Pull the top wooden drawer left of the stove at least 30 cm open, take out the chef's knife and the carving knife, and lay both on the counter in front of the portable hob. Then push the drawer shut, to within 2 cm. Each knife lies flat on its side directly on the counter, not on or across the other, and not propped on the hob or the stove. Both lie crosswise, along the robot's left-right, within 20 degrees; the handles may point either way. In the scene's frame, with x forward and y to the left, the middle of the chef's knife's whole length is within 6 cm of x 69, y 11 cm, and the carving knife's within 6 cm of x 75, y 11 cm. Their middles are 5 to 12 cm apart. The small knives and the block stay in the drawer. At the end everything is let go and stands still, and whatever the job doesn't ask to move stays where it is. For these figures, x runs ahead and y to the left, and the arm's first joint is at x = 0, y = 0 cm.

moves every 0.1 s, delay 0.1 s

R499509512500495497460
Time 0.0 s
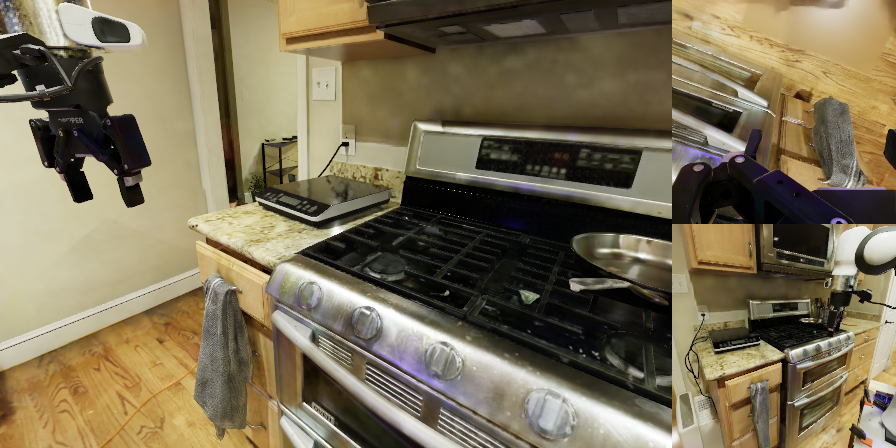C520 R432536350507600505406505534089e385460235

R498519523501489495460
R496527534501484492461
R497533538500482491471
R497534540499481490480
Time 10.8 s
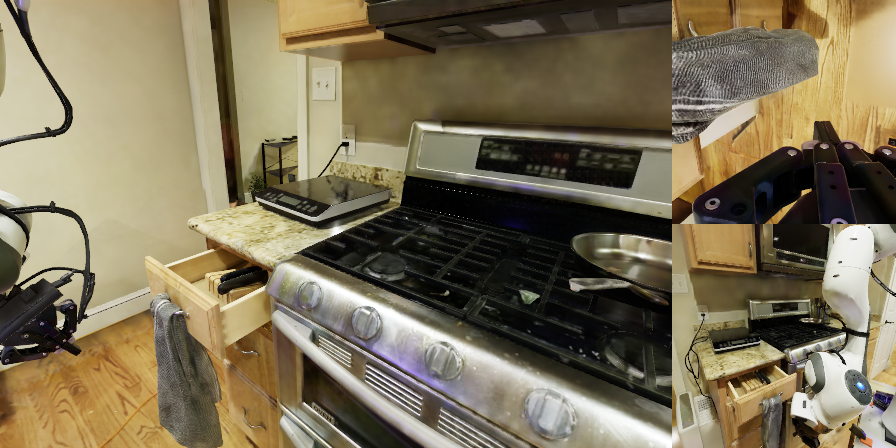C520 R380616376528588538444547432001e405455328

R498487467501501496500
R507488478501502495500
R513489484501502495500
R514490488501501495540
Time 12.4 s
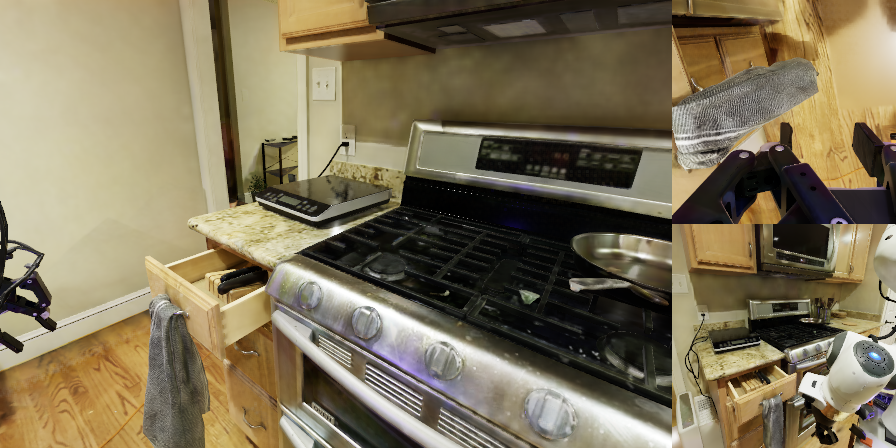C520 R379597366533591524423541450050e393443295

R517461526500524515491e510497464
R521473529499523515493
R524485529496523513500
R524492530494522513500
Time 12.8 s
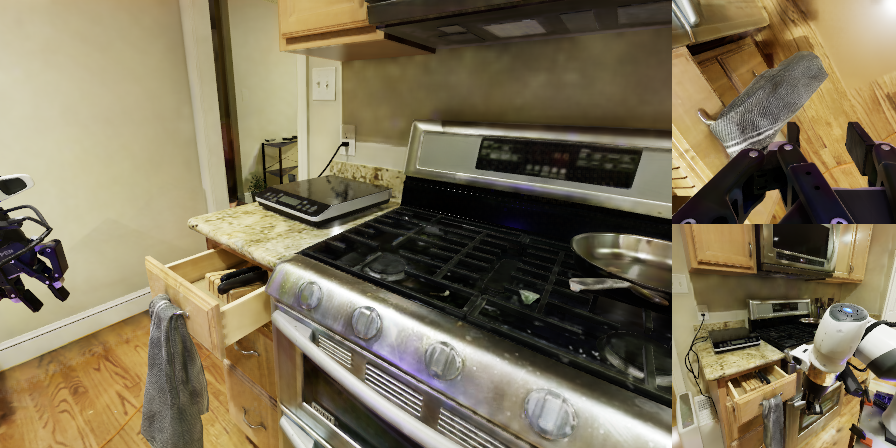C520 R384584372525595519408530474040e393442280

R522493533493522512500
R521495535493522513500
R521496537493522513500
R515501529494515509500
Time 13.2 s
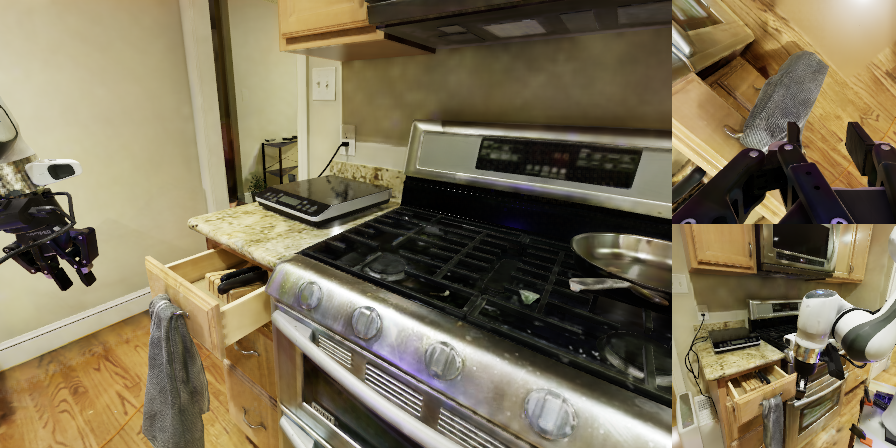C520 R391579378517598512401517499040e396442281

R516503528494514508500
R516504526494513508500
R517503526494514508500
R516504523494509506500
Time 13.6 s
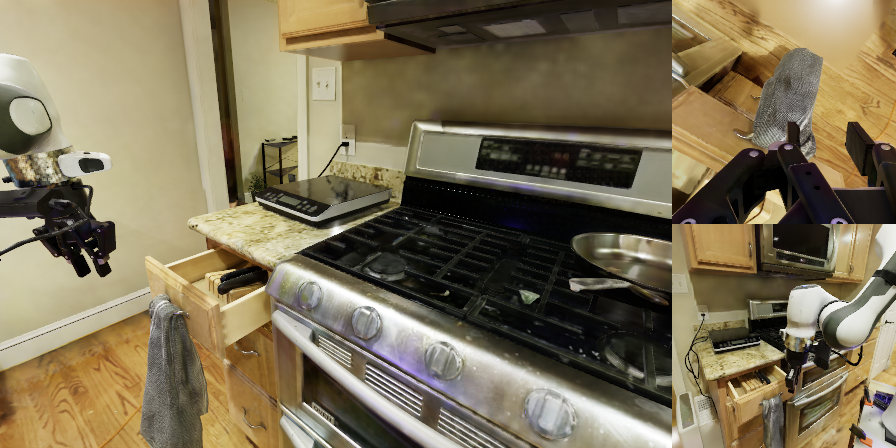C520 R395577384510599507401508515040e398442286

R515505522495508505500
R514506520495506505500
R514506519495506504500
R514506518495506504500
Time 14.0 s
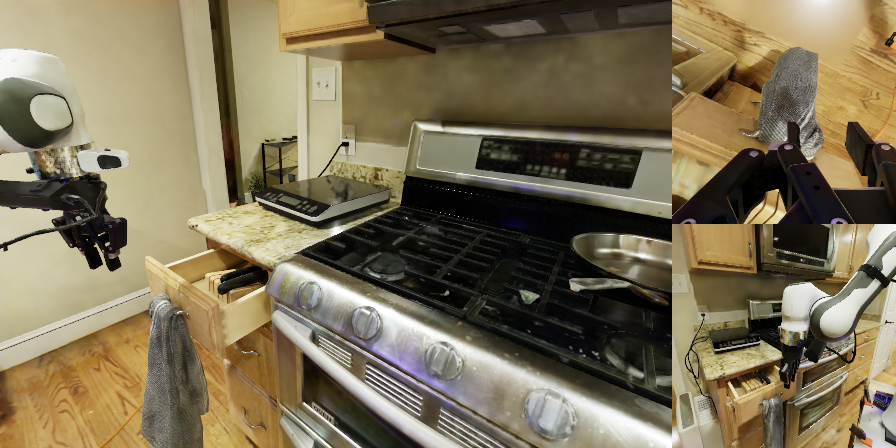C520 R397576387505600505403504525040e399442289

R514506518495505504500
R514506517495506504500
R515506517496505504500
R513507515496504503500
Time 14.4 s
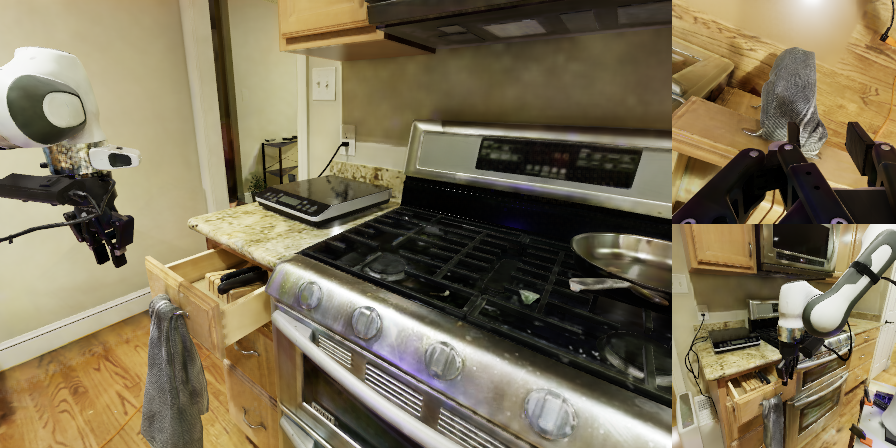C520 R399575390502600504405501531040e400442291

R512508513496502502500
R510509511496500501500
R509509510496500501500
R509509510496500501500
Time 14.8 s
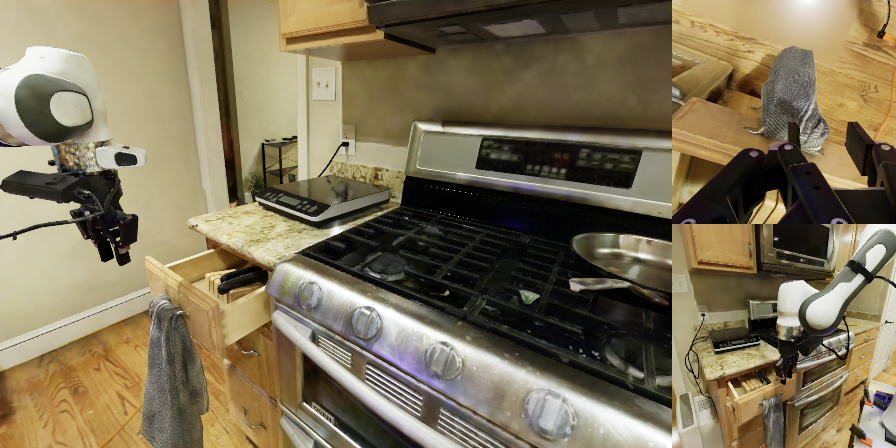C520 R399575391501600503406500533040e401442292

R509508509497500501500
R509508509497499501500
R507508506
R504507503
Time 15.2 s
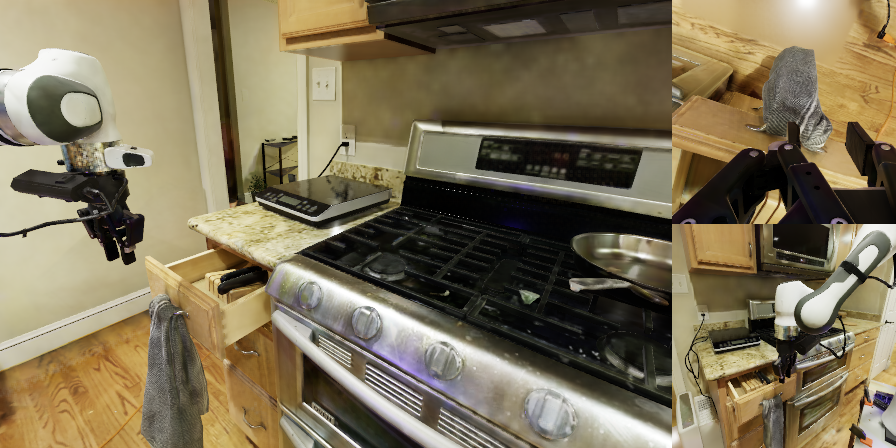C520 R401575393500600502406499534040e401442294

R501504500
hold
R499498498
R499497498
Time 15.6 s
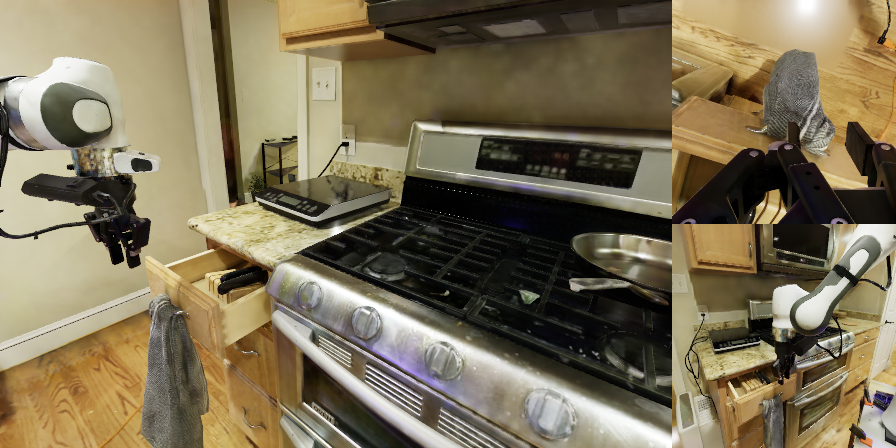C520 R402578394499600500406499533040e402443298

R499497498
R499497498
R499497498
R499497498
R499498497
R499499497
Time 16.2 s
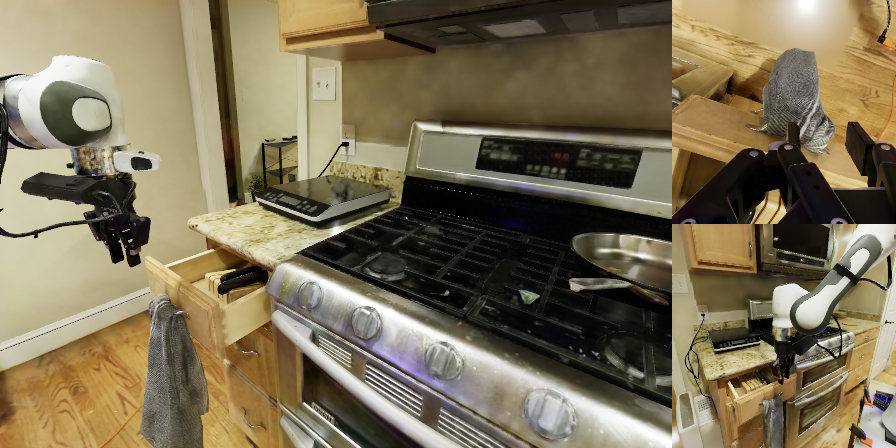C520 R402577394499600500406499533040e402443297

R499501497
R500502497
R500502497
R500501499
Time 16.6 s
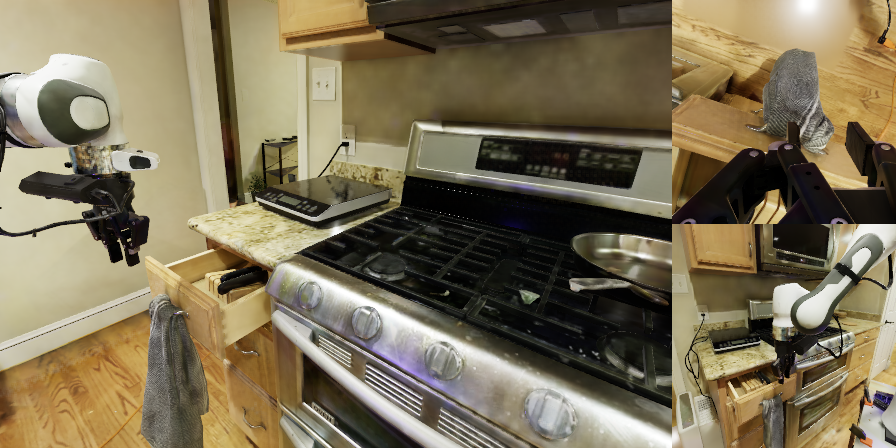C520 R402577393500600500405500533040e402443297

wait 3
R509505512501505500500
R518509523501510500500
R527514533500514499500
R534518542500516500500
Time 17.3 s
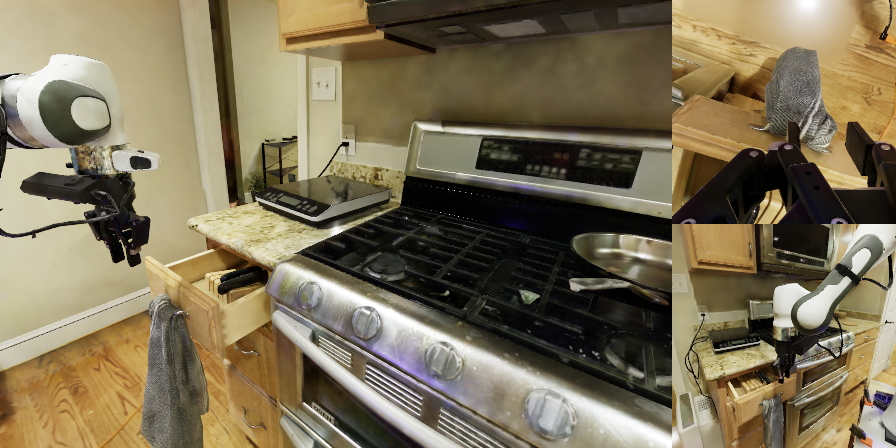C520 R403577394500600501407500536040e402443298

R536521548499517500500
R536524550499517501500
R535525551499517501500
R534525551500517500500
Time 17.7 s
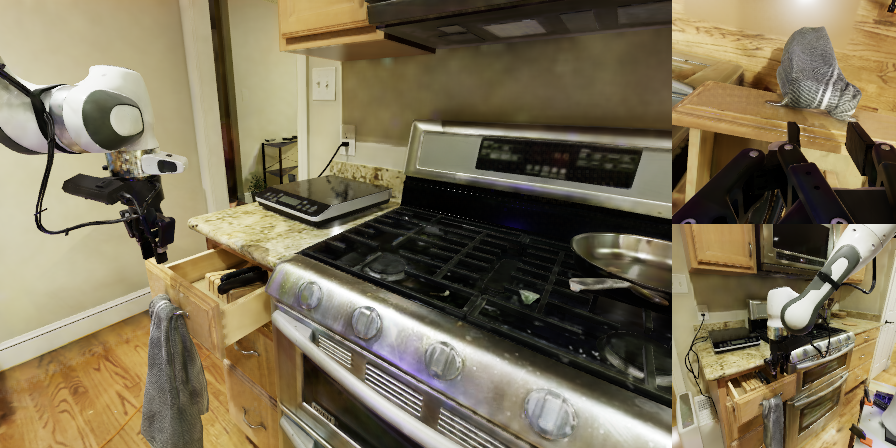C520 R412580404501600501413500549040e405445307

R531529546500516500500
R527533541500514500500
R520543531499510500500
R514549523499507500500
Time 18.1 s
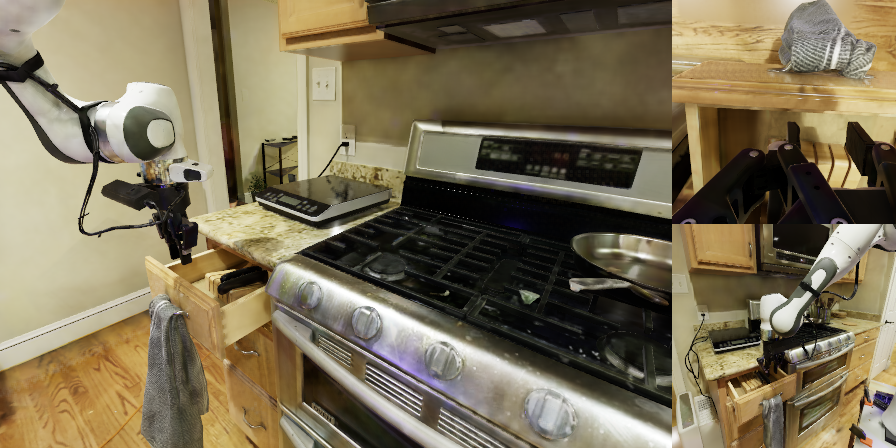C520 R420586413501600501420500560040e409450319

R510541517500504500500
R506538512500503500500
R504534508
R504526507
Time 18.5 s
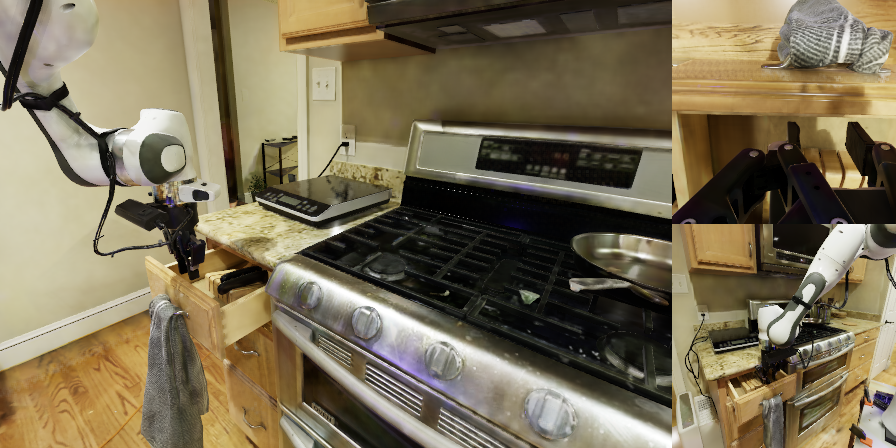C520 R421596416501600500422500562040e411455327

R501518502
R498512499
R497508497
R495507495
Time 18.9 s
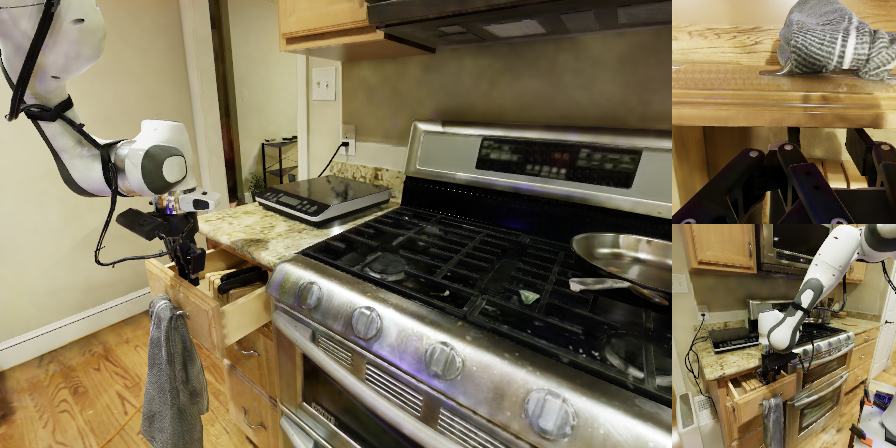C520 R420600415501600500422500563040e412456329

R494506493
R493505490
R491505488
R491505487
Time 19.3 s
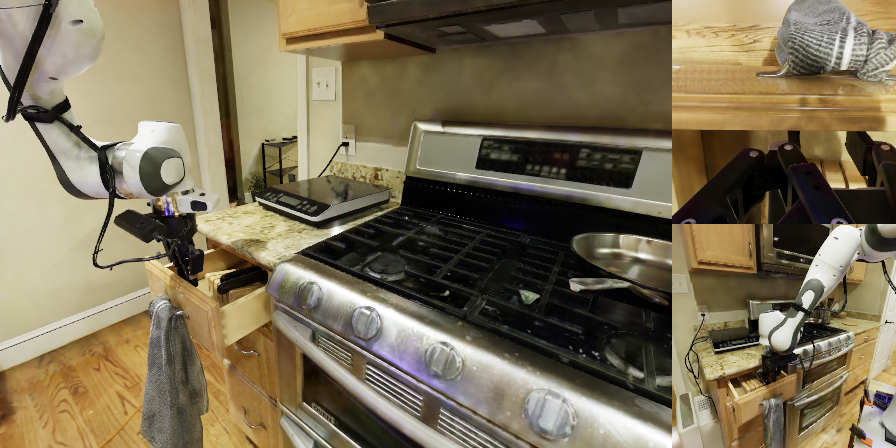C520 R420601415501600501422500563040e411456329

R490505487
R490505486
R492505488
R493504490
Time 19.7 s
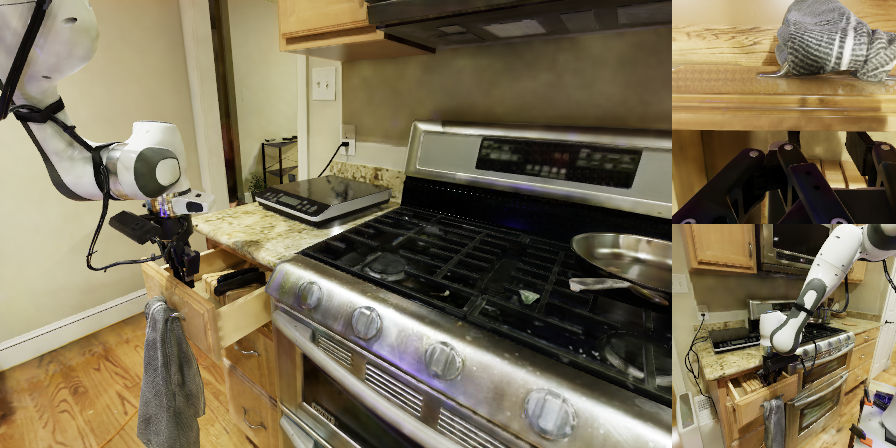C520 R418601413501600501422500563040e411455328

R495504492
R496504493
R497504494
R497504494
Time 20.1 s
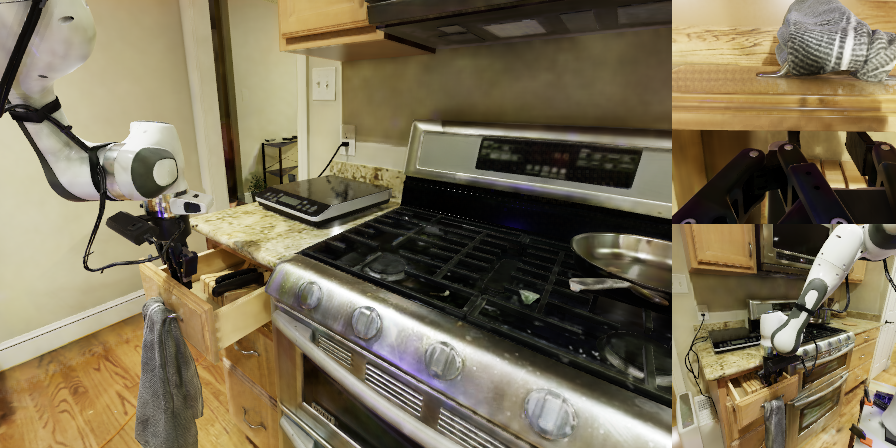C520 R417601413501600501422500563040e410455328

R497504494
R497504495
R498503496
R499501498
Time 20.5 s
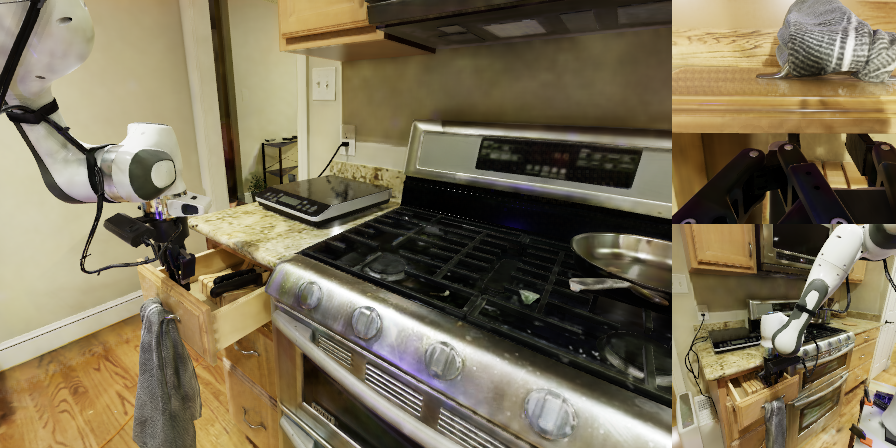C520 R417602411501600501423500564040e410455328

hold
R502499502
R502499502
R502499502
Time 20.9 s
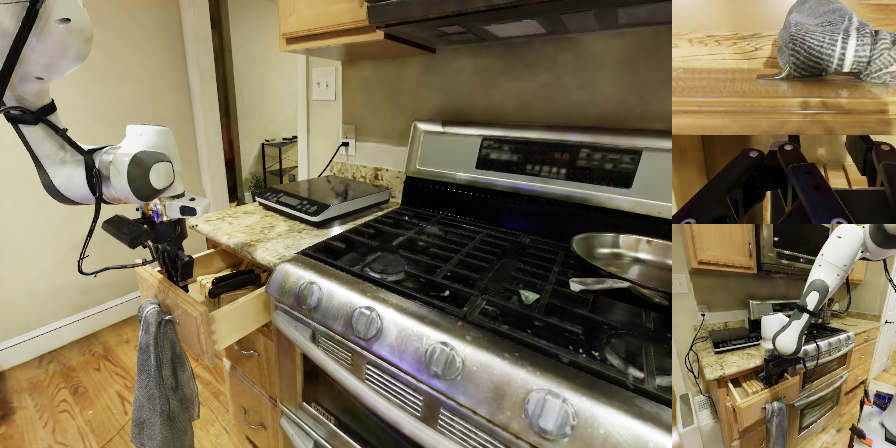C520 R416602411501600500423501564040e410455327

R502499502
R502499502
R502499502
R502499502
R502499502
R492499491
R483499479
R473499468
R465499457
R459499450
R457499448
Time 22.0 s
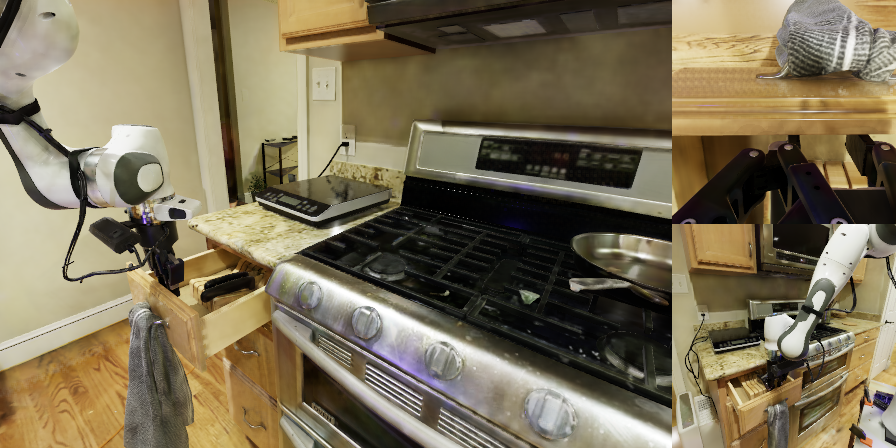C520 R412602405501600501423500564040e408453324

R458499448
R459499450
R461499452
R464498456
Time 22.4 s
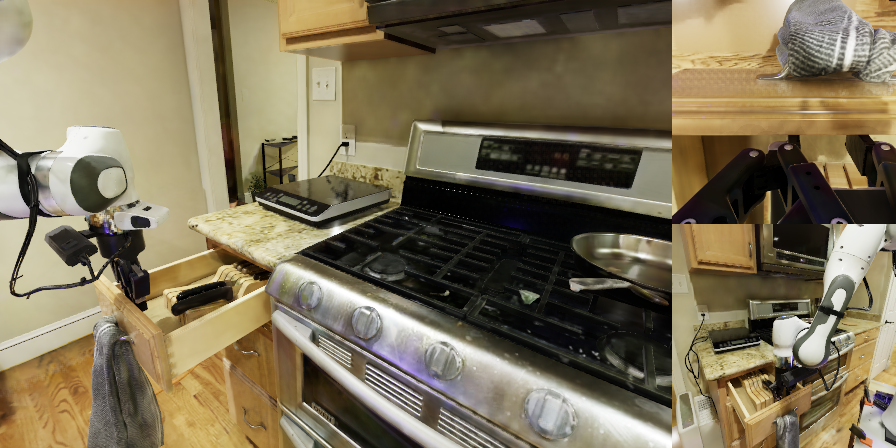C520 R401602392501600500423501564040e405449318

R466498459
R472498466
R477498471
R484498481
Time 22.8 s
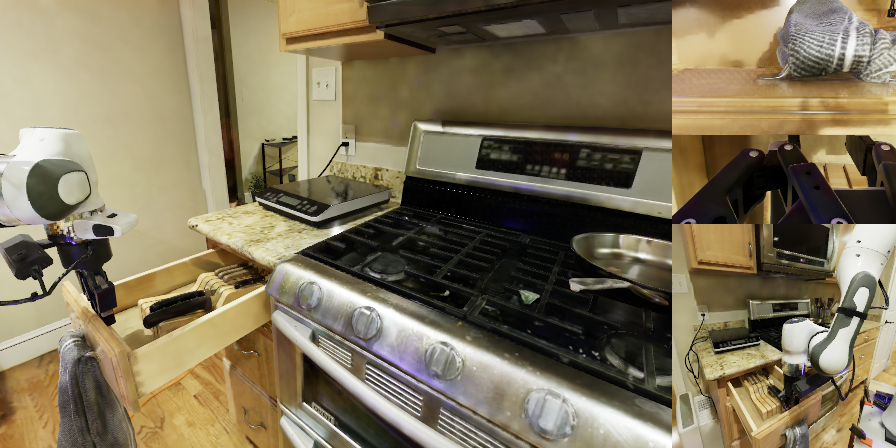C520 R392602382501600500423501564040e402447312

R491498489
R502479503500495501500
R511460515500490501500
R520445527500482501500
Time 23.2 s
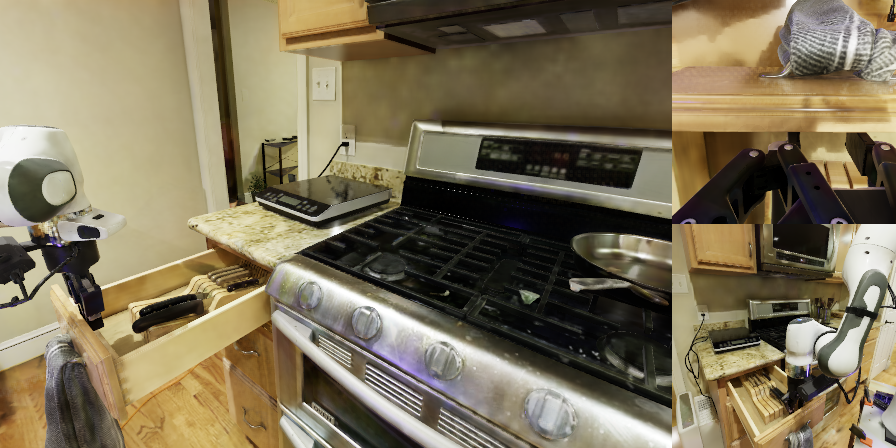C520 R391600379501600500422501563040e401446308

R528437537500476501500
R530442538500476501500
R528451535499477501500
R519468525499482502500
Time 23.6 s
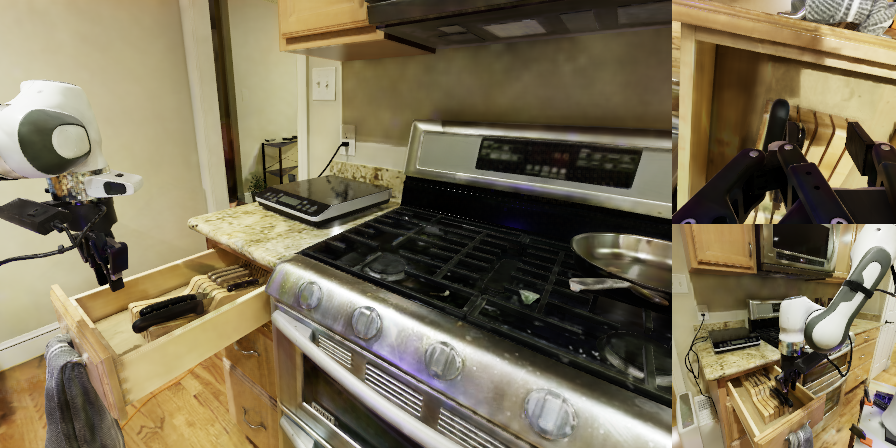C520 R398584388502600502412501547040e401443298

R512480518498487502500
R505491511498492502500
R501496507498494502500
R500498505498496502500
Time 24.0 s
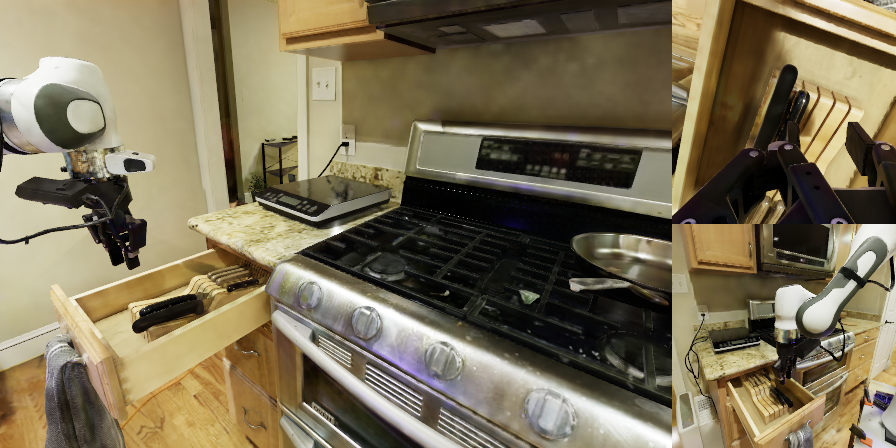C520 R402578393503600502407502537040e402443296

R500499505498497502500
R500499505498497502500
R500499505498497502500
R500499505499498502500
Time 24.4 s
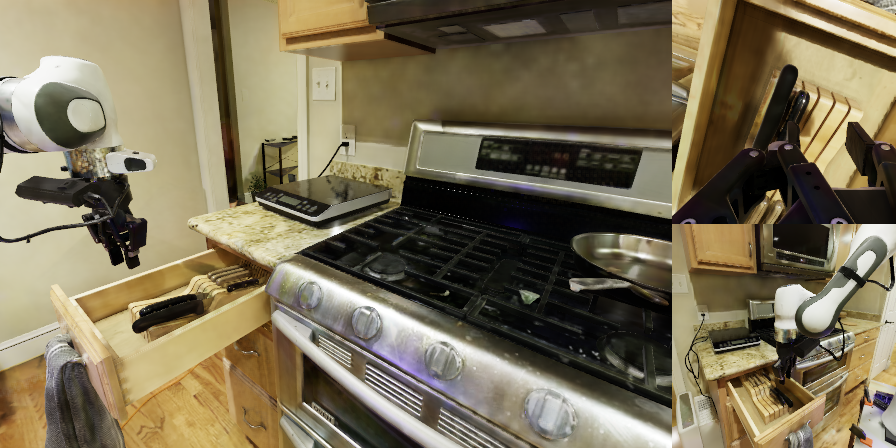C520 R402577393502600501407502536040e402443296

R500501505
R500502503
R500503502
R499502501
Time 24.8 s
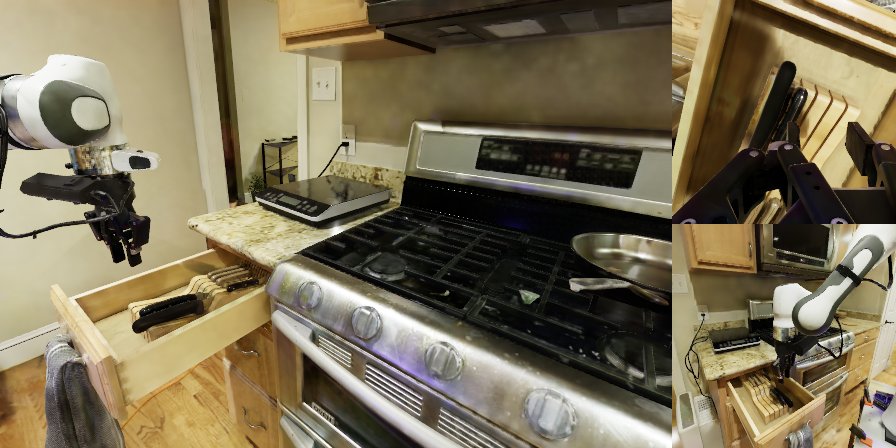C520 R403577394501600501406501534040e402443297

hold
hold
hold
hold
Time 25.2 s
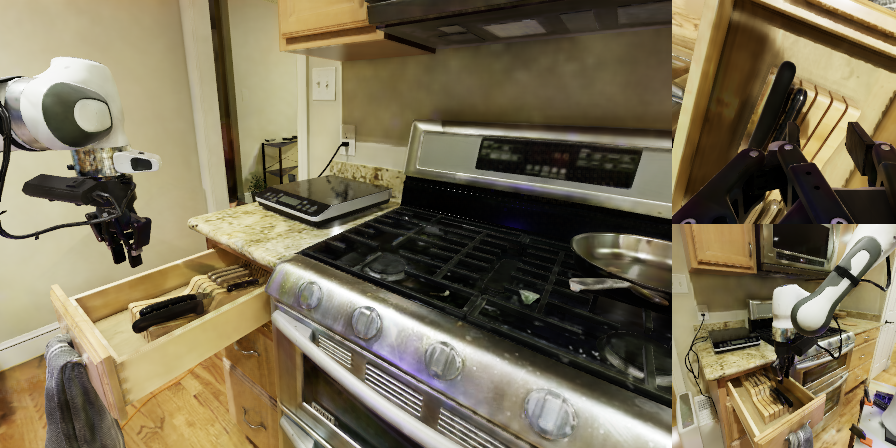C520 R403577394501600500406501534040e402443299

R506510506498507501493
R513521513497514503493
R520532520495521503500
R523539525494525503500
R524544528494527503500
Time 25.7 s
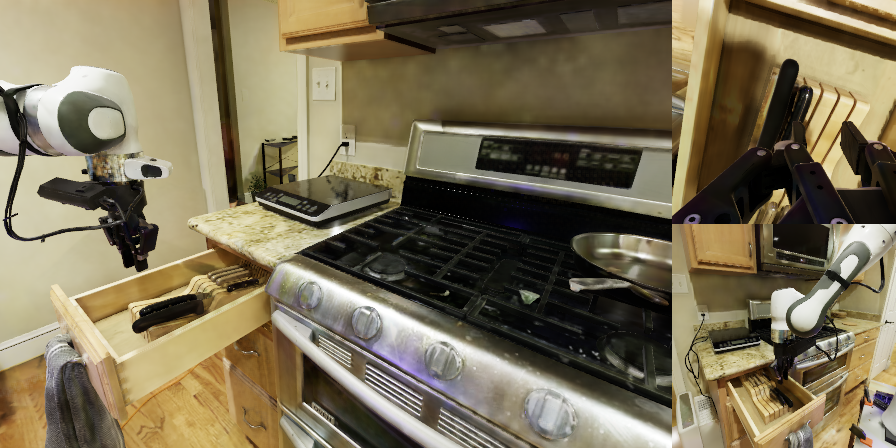C520 R406581396498600498411499545033e404444304

R522545529494527503500
R516548524496521502500
R511551519498514501500
R505540513499509500500
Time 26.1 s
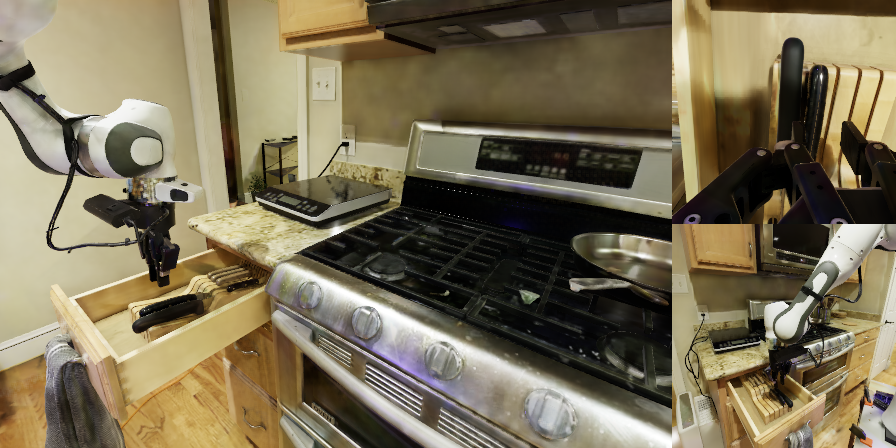C520 R412594402493599492422500563033e408450319

R502534508500506499500
R501529507501504499500
R502520506502503499500
R502514505501503499500
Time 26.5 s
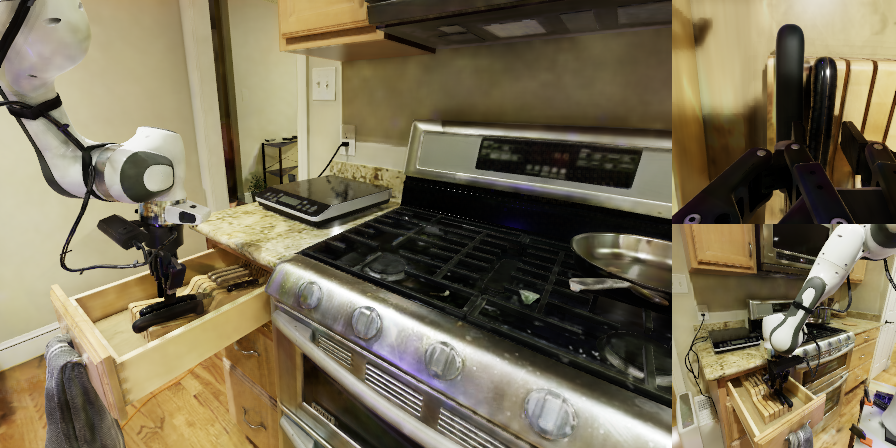C520 R412604403492599491425500566033e410455327

R502508504501503499500
R502504504501503498500
R502504503501503498500
R502504502501503498500
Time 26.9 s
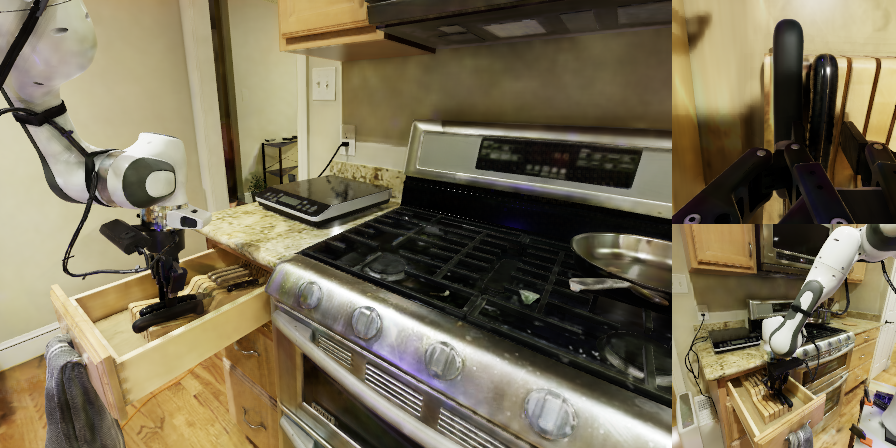C520 R412606404492599491425500566033e410456329

R502504502501503498468
R501504501501502498468
R501504500501501499471
R501503500501500499481
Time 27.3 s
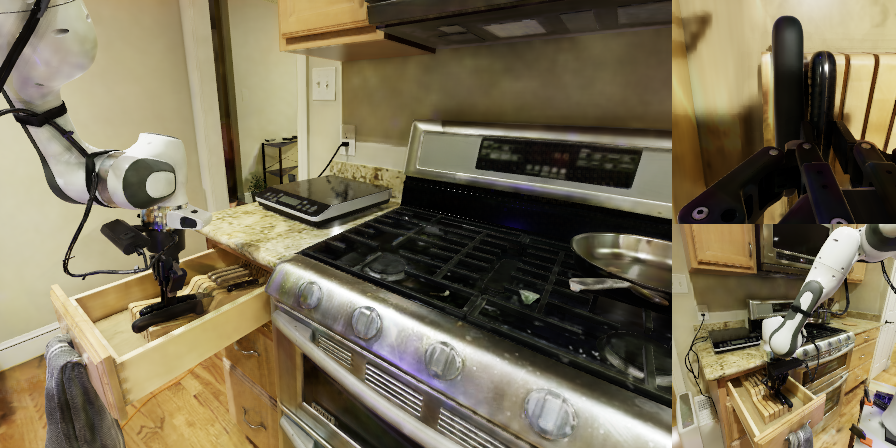C520 R413606405492599492426499568019e410456330

R501503500501500499483
R500503499500500499483
R499489498496500503483
R499475498492500507490
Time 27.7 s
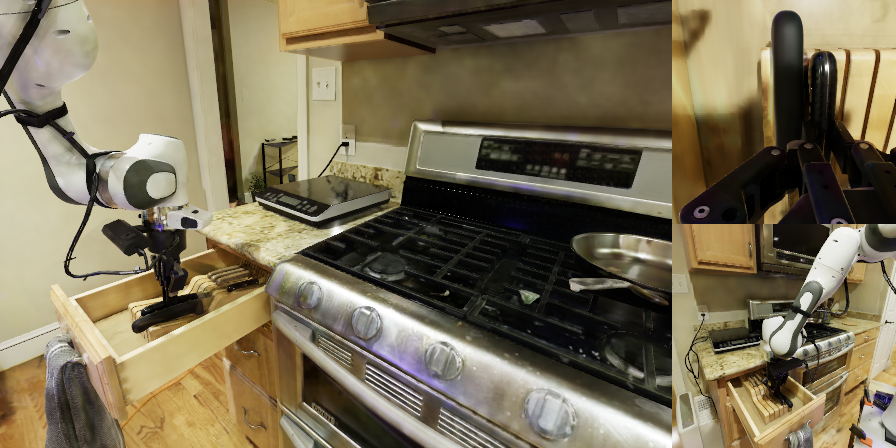C520 R413606405492599493427499568018e410456330

R498458497487500511490
R498444498485499515490
R489431489485499517490
R480423479485499518490
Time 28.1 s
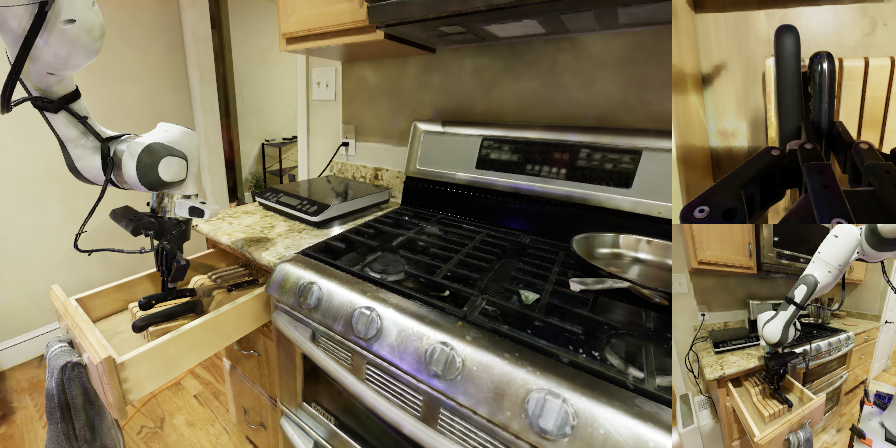C520 R413599405485597481428502569018e411456329

R471433471490498514490
R466444465495498509490
R464455461498497506490
R463462457499498505490
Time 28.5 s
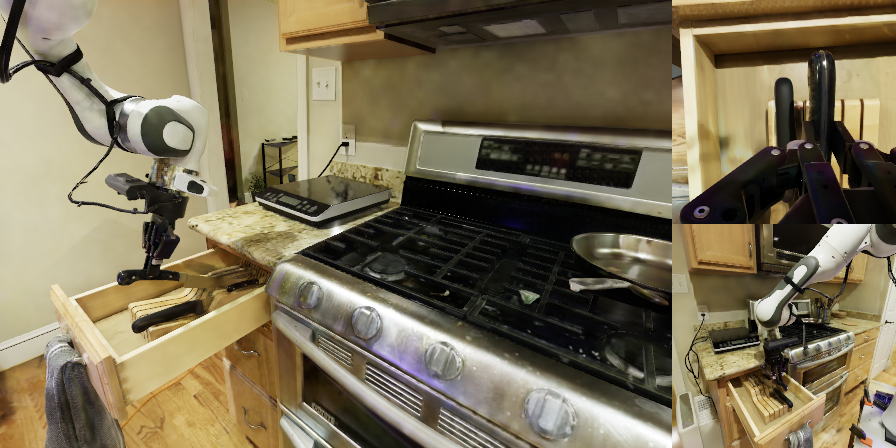C520 R407584399475592471428502569018e411452323

R462463455500499504490
R467461459503497501490
R472458462506496498490
R480453471511493493490
